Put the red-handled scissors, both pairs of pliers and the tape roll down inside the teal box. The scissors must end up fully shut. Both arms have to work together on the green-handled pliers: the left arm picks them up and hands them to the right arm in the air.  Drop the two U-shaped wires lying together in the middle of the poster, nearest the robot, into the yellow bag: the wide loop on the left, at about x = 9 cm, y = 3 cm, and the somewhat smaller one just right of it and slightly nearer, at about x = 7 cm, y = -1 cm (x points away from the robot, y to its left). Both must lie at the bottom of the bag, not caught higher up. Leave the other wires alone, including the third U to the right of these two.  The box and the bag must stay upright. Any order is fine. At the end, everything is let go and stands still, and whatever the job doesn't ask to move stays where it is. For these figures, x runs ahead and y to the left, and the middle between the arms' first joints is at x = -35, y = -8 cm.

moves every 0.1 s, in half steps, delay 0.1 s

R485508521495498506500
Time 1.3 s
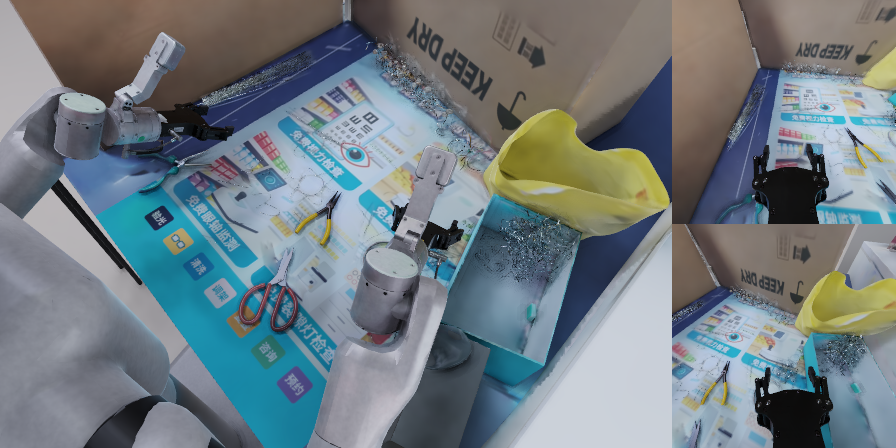C558 R538663352538555574590497456071e490657235 L444670413557556559572499431070e350662328

R471516541491496511500
R452518570491494519494
R444522583488494524494
R439520592486494525492e573478586
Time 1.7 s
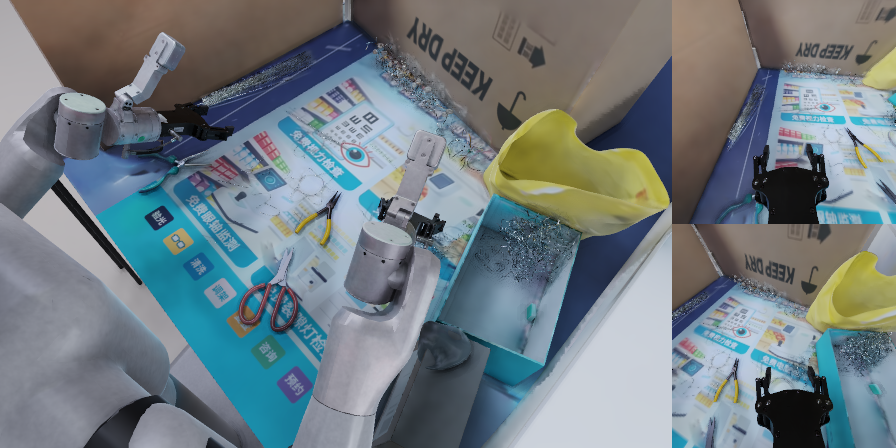C558 R531669360530565570591504458067e491659246 L444670413557556559572499431070e350662328

R448524588483494520495e567472592
R443528584479492523493
R437530576480490527495
R429538555476496515500e495484585
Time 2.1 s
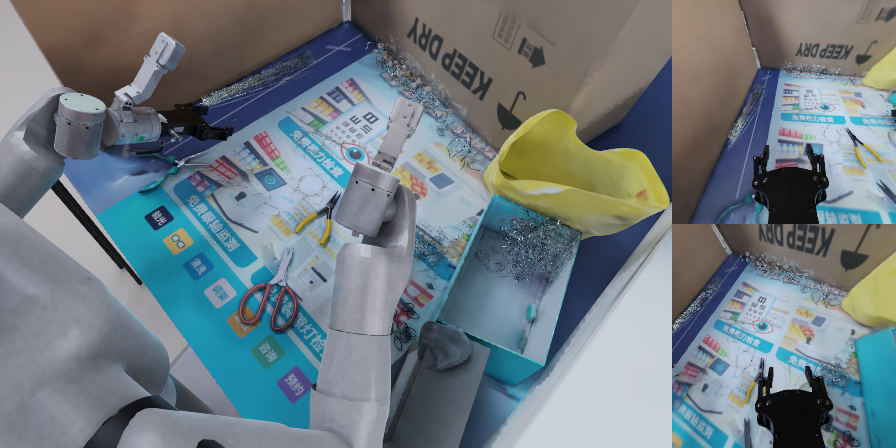C558 R517676376512578561591516461059e499655264 L444670413557556559572499431070e350662328

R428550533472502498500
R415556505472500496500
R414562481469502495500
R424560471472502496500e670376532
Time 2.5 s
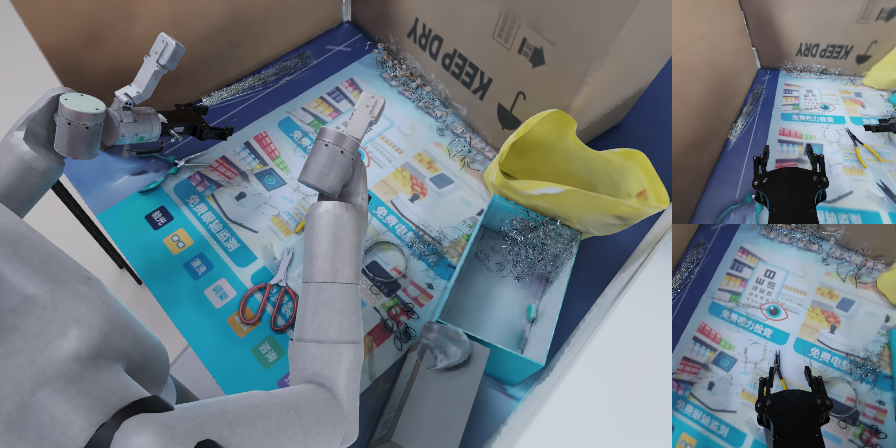C558 R500686381509589545590512459057e497652277 L444670413557556559572499431070e350662328

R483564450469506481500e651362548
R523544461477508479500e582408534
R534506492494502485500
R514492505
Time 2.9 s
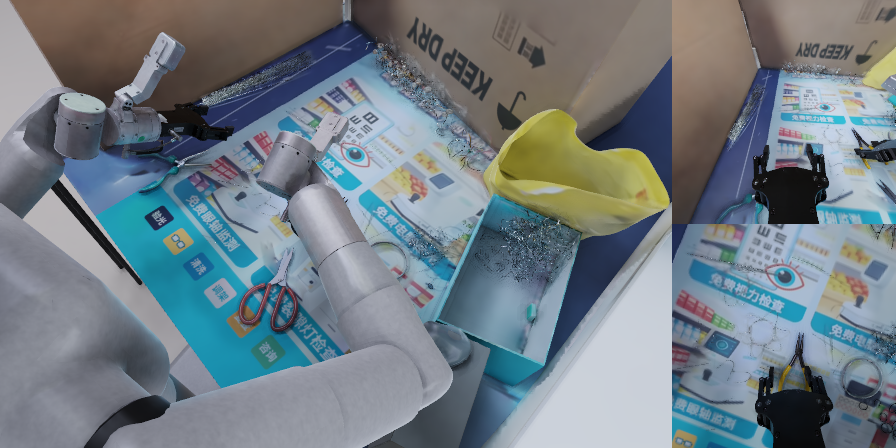C558 R492696375515594531590500456057e517636283 L444670413557556559572499431070e350662328

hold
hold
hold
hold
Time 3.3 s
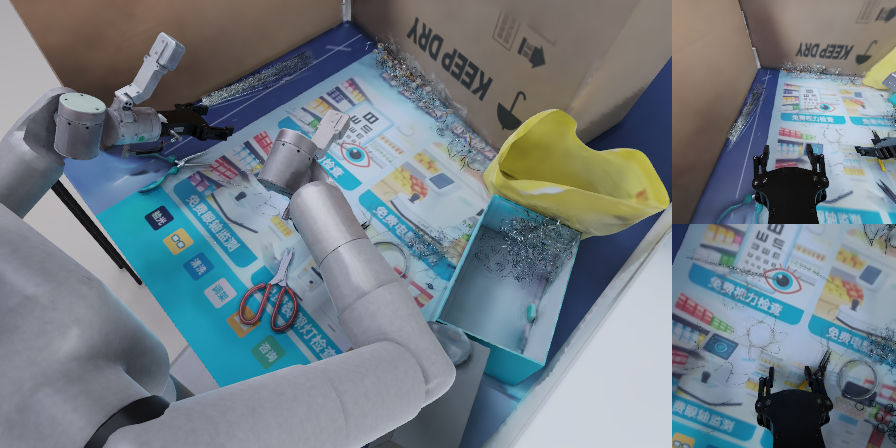C558 R493696375516594531590500456057e518635284 L444670413557556559572499431070e350662328

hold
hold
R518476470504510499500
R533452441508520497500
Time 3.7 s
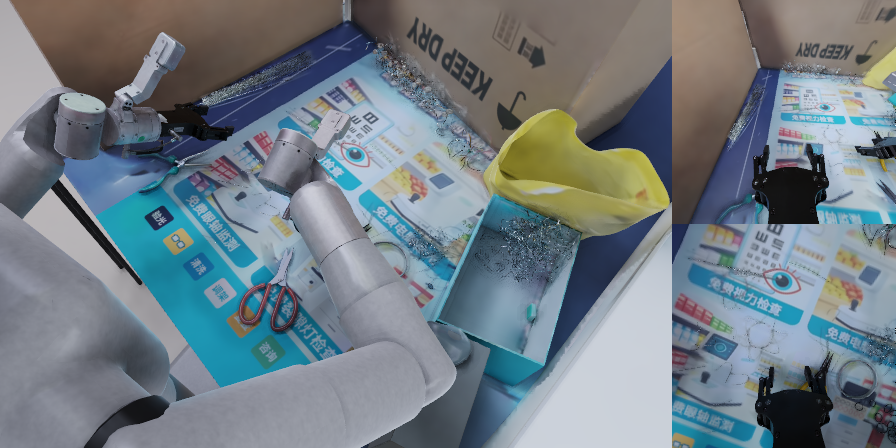C558 R493695374516594531589500454057e519633282 L444670413557556559572499431070e350662328

R554480425508518491500e573430447
R564518421508512491500e550464426
R536528444502506496500
R512514476
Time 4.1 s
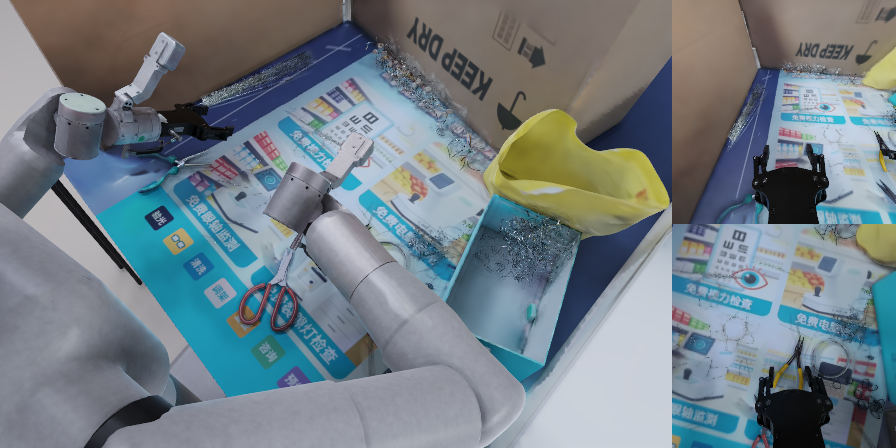C558 R502693360522591534583500445057e530624273 L444670413557556559572499431070e350662328

hold
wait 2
R502510503500520500500
R505518506500542500500
R496524508498538501500
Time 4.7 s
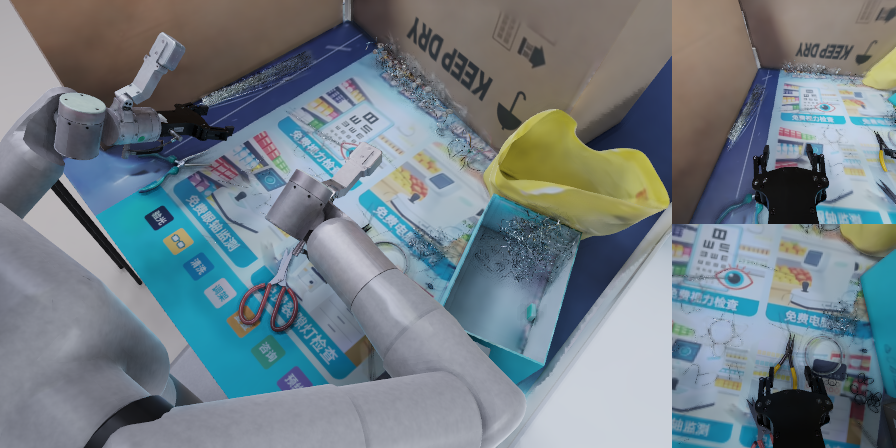C558 R504696359526591531576500435057e530624273 L444670413557556559572499431070e350662328

R501518512499526498500e495472551
R504516512502514499500
R502520509
R500514503500500500460
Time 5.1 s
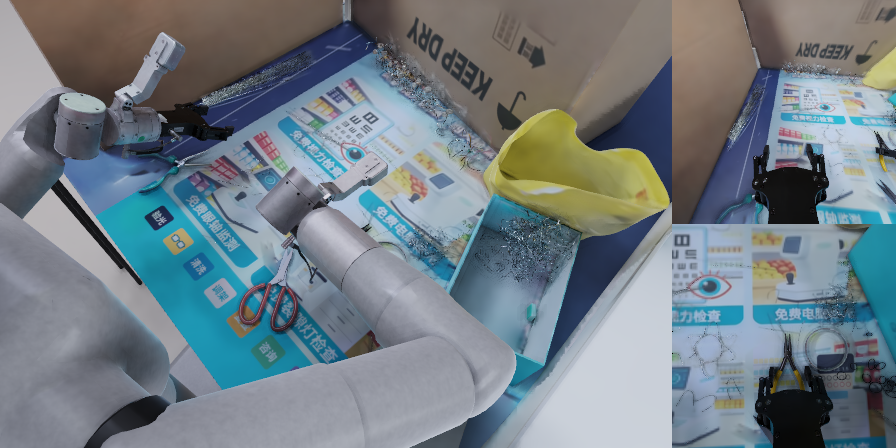C558 R504700360531591526564500423057e529621280 L444670413557556559572499431070e350662328

R497508500500500500460e500492507
R497502500500500500460e502490509
R497500500499498498463
R497502500500498500463
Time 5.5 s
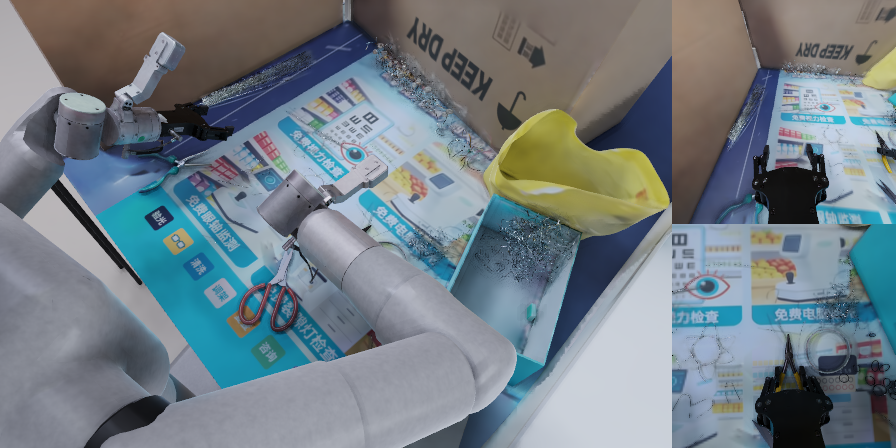C558 R504701360531591526564500423037e529620281 L444670413557556559572499431070e350662328

R497502500500500500463
R499480498
R499458498
R503440508
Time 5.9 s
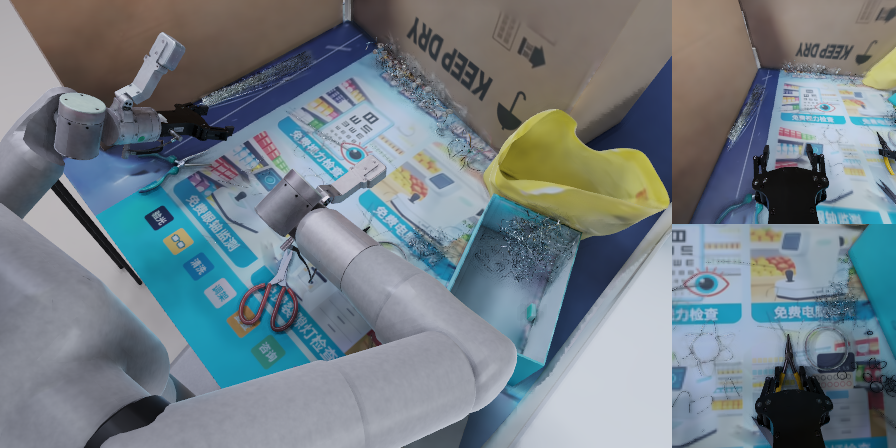C558 R503700359531592525564499423037e529619281 L444670413557556559572499431070e350662328

R504436509
R509456508
R509478508
R504496502
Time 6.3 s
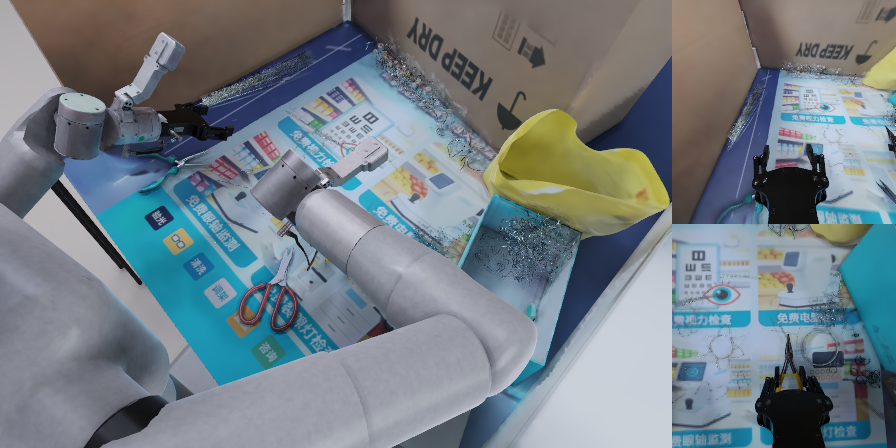C558 R503691360531592526564500423037e531612283 L444670413557556559572499431070e350662328

R503498500
R503496500
R504496502
hold
hold
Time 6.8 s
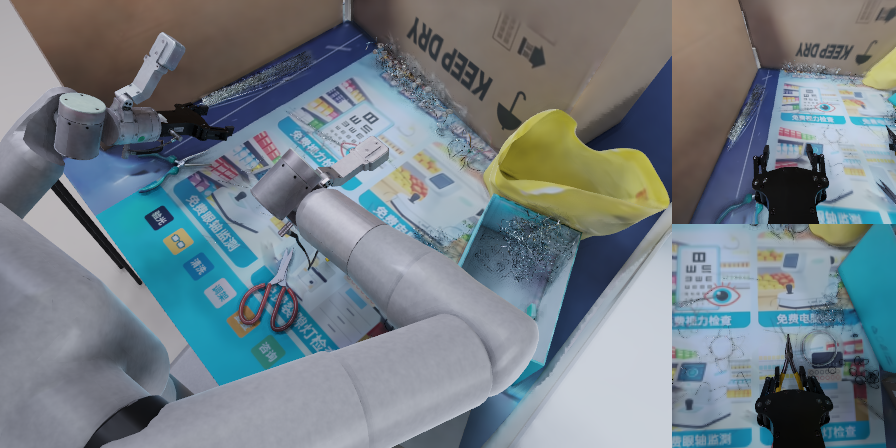C558 R504690360531591526564500423037e532611282 L444670413557556559572499431070e350662328

hold
R528482484498496501490
R556464471498492501490
R589444459500490500490
R602436453500488500490
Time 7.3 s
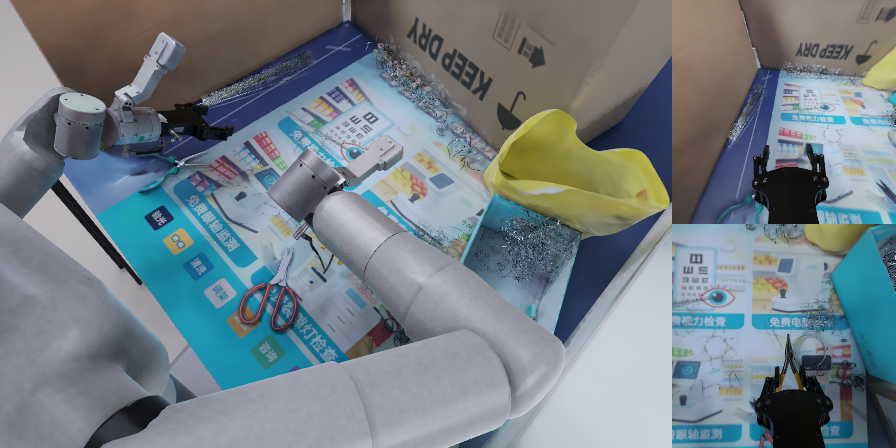C558 R510686356529592526568499427037e536607275 L444670413557556559572499431070e350662328

R614432449500490500490
R613432447500490500490
R617440444500490500490
R619446443500490500490
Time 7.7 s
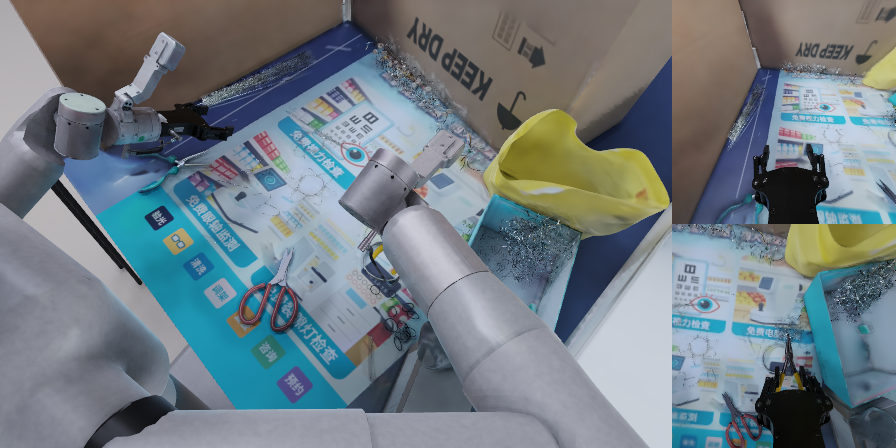C558 R531674345525593528576499435037e541598254 L444670413557556559572499431070e350662328

R624466439500490500490
R624482439500490500490
R612528440498490501490
R600564447498490501490
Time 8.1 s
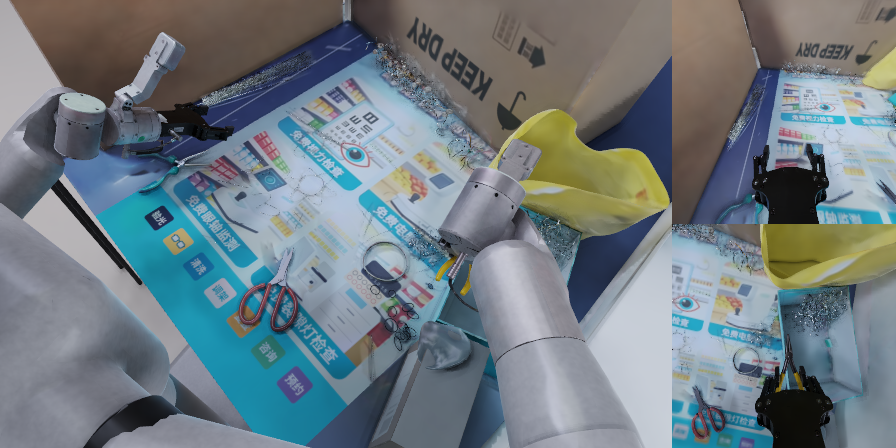C558 R554669334521593530582500443037e540593238 L444670413557556559572499431070e350662328

R566602452492490503490
R546618461492490503490
R522598479495492504490e499536513
R511572485497496502490e500532510
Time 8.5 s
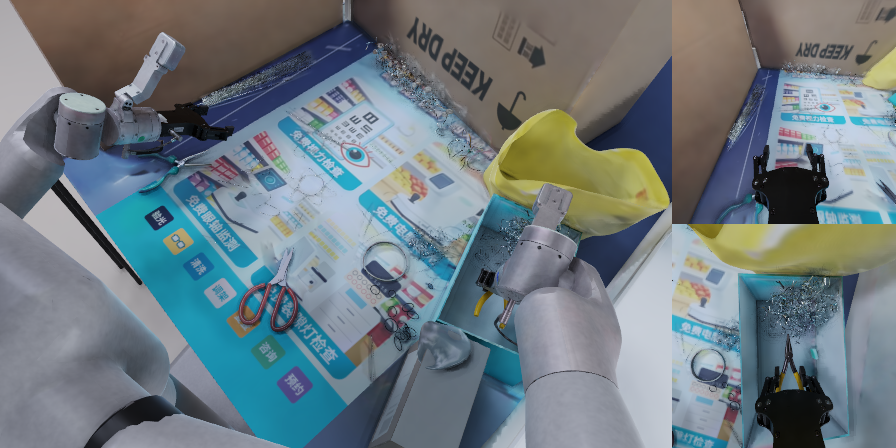C558 R569687327518594530587499450038e539596235 L444670413557556559572499431070e350662328

R498556494
R495550494
R494528499498500501515
R496512498498500501515
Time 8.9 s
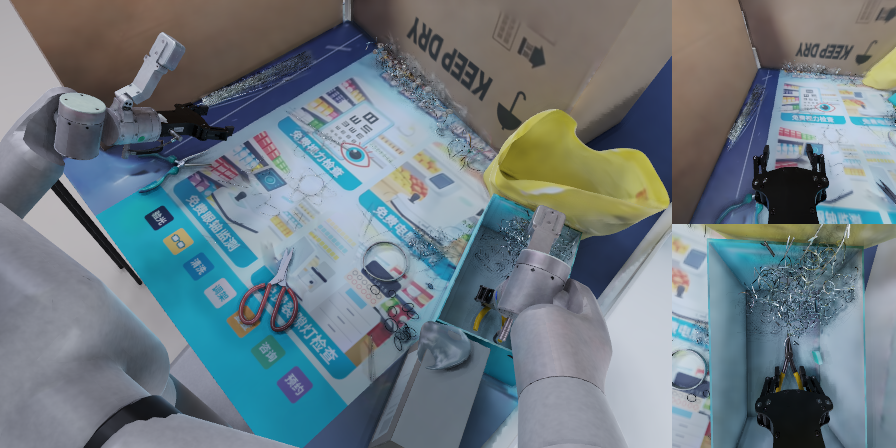C558 R570697326517594530587500451038e539600237 L444670413557556559572499431070e350662328

R498504501500498500512
R496504501
R497504500
R496504498
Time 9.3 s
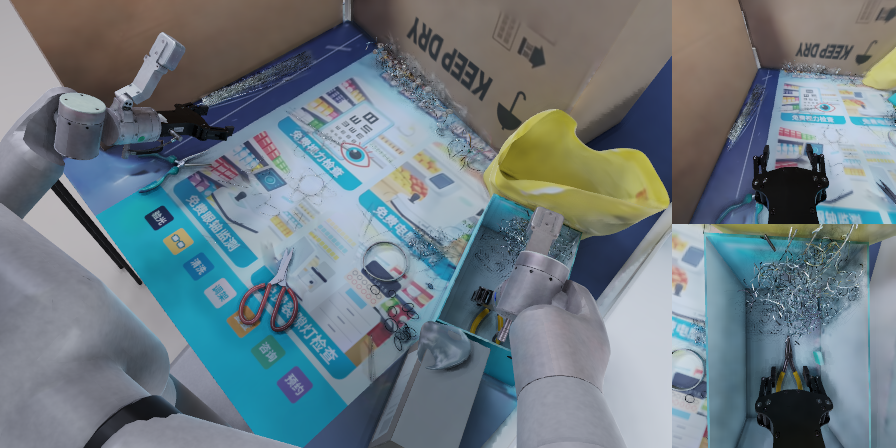C558 R570697326517594530588500452051e539601237 L444670413557556559572499431070e350662328

hold
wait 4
R501474502
R501448502
R506408505502492499500
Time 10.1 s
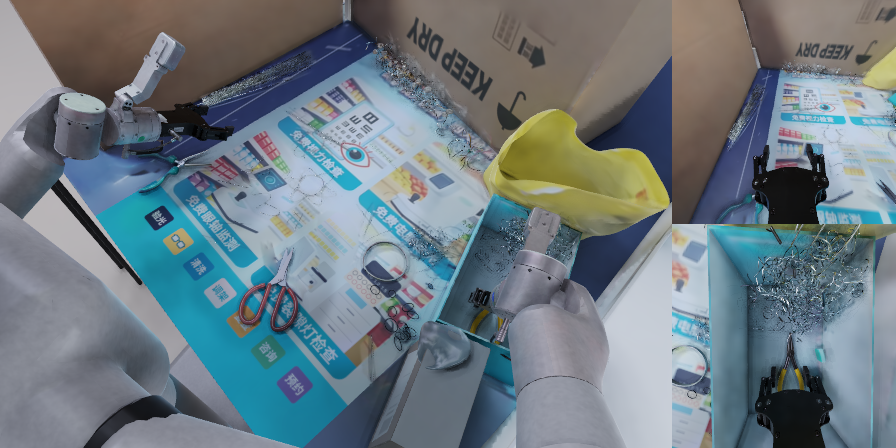C558 R568696325516594529588500452051e539600237 L444670413557556559572499431070e350662328

R506384505502484499500
R481388521503482498496
R452402533503480498500
R415440543504476499485
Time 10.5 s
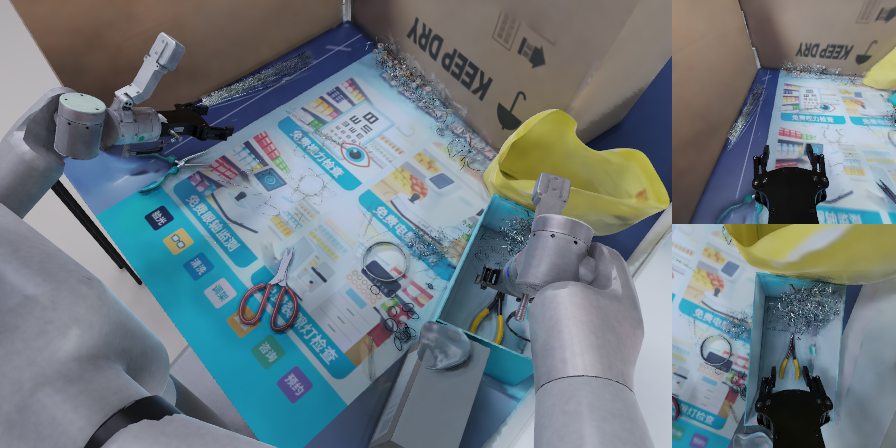C558 R564676327512595530593500463049e539595233 L444670413557556559572499431070e350662328

R401466550504478499487
R386498551500478500480
R386512554502476499486
R389538549501476502491
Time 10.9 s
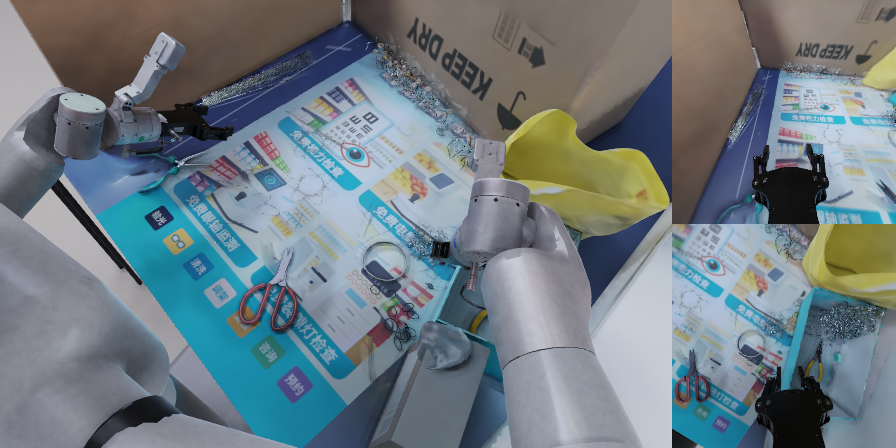C558 R544672337508594533597500477028e540596238 L444670413557556559572499431070e350662328

R393556544500478503500
R403576536498480501500
R407586536498478501500
R418582527498480501500
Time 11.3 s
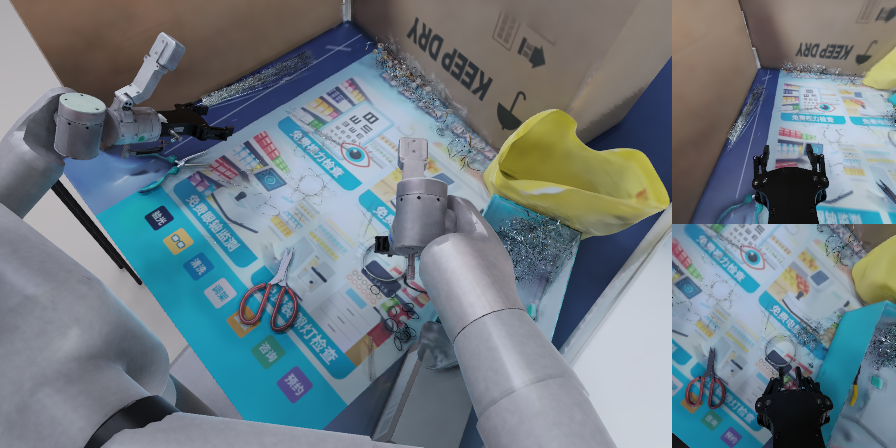C558 R525683346503594535600500493022e541601249 L444670413557556559572499431070e350662328

R431572524498484501500
R461542511498492501500
R484516502
hold
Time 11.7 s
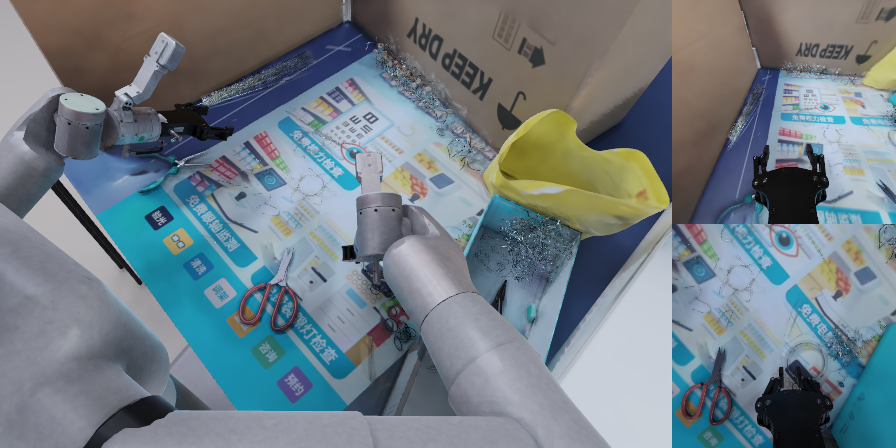C558 R513695349499594534600500502022e539607257 L444670413557556559572499431070e350662328

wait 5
R501516512
R499532523
R495538514
R495536504
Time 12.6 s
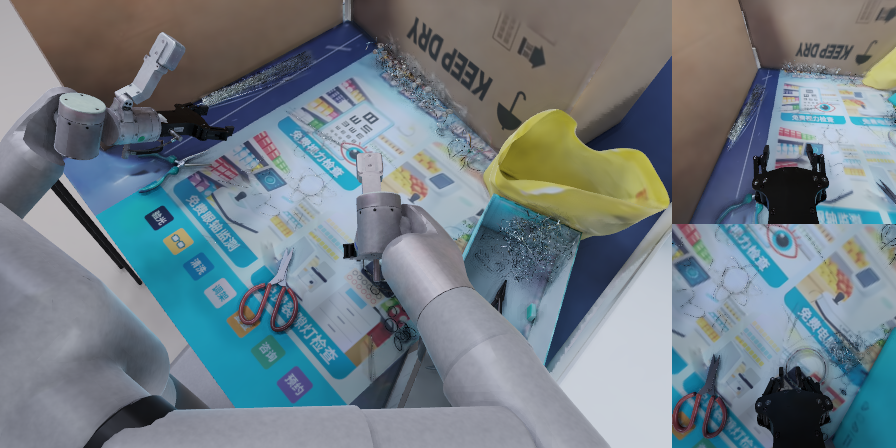C558 R514699353500594535600500501022e539609260 L444670413557556559572499431070e350662328

R496524498498500501489
R496512498498500501489
R498506501500500500488
R498506501500500500494
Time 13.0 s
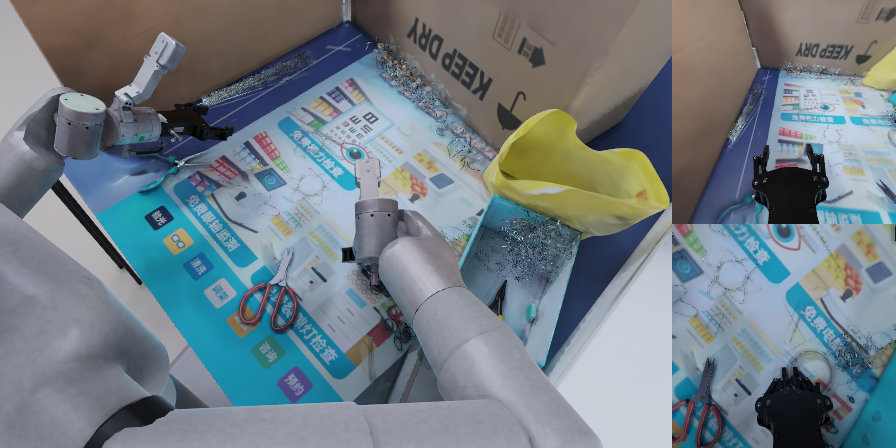C558 R513702353500594534600500501011e538611261 L444670413557556559572499431070e350662328

R499506498498500501491
R500504500498500501495
hold
hold
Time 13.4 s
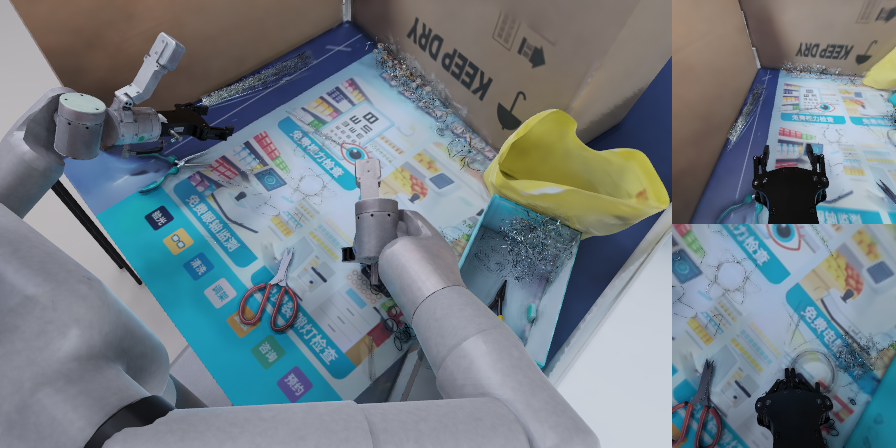C558 R513703353499594534600500501003e538611262 L444670413557556559572499431070e350662328

R499478496
R499454496
R504434502
R507432502
